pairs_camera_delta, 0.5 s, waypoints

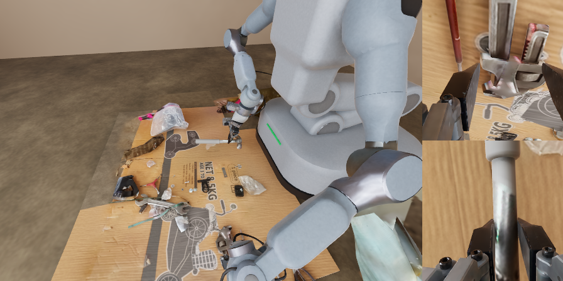R 102 3 1121, -29 73 62, 0 -65 76, 19. L 76 388 659, 0 39 92, -95 28 -13, 50. Camera 796, 0 -75 -66

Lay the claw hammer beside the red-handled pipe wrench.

R: position x=-9 y=+11 z=-61 rotation rx=+1.2 ry=-20.1 rz=-14.6 grip=-15 | L: position x=+3 y=-103 z=+31 rotation rx=-1.9 ry=-2.9 rz=+6.5 grip=-4
